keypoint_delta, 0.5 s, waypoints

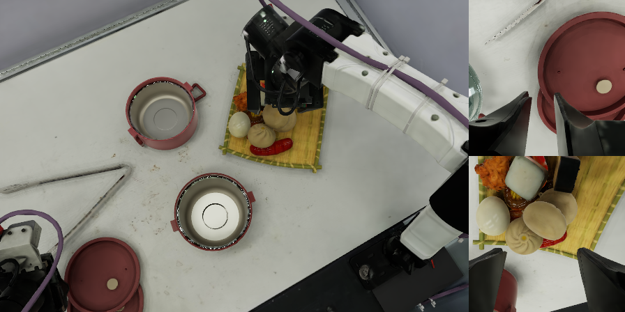R 94 649 283, -2 96 26, 100 2 3, 76. L -313 694 -52, -8 91 41, 98 -1 20, 24. Camera 775, 1 96 27, 100 -1 0

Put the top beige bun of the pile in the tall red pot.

R488519513538502537529497448 L500500500496500499504500501
